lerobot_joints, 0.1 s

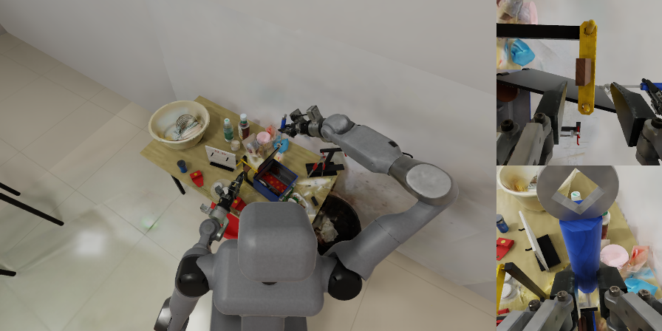R joints -101 -51 64 93 114 -20 -19, 623 -77 397, 49 58 -65, 76 -65 0, 18. L joints 85 -69 -21 -126 -104 6 -7, 461 98 239, 90 -43 0, -1 0 100, 40. Camera -101 48 1292, 51 2 -86, 2 -100 -1
{"right_j1.pos": -100.6, "right_j2.pos": -51.0, "right_j3.pos": 64.1, "right_j4.pos": 92.9, "right_j5.pos": 114.2, "right_j6.pos": -20.3, "right_j7.pos": -18.6, "right_grip.pos": 20, "left_j1.pos": 85.0, "left_j2.pos": -68.8, "left_j3.pos": -21.2, "left_j4.pos": -126.1, "left_j5.pos": -104.1, "left_j6.pos": 6.3, "left_j7.pos": -6.8, "left_grip.pos": 46}

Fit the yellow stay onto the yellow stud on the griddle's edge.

{"right_j1.pos": -100.6, "right_j2.pos": -51.0, "right_j3.pos": 64.1, "right_j4.pos": 92.9, "right_j5.pos": 114.2, "right_j6.pos": -20.3, "right_j7.pos": -18.6, "right_grip.pos": 4, "left_j1.pos": 86.9, "left_j2.pos": -68.2, "left_j3.pos": -22.1, "left_j4.pos": -127.1, "left_j5.pos": -104.4, "left_j6.pos": 6.6, "left_j7.pos": -5.9, "left_grip.pos": 45}
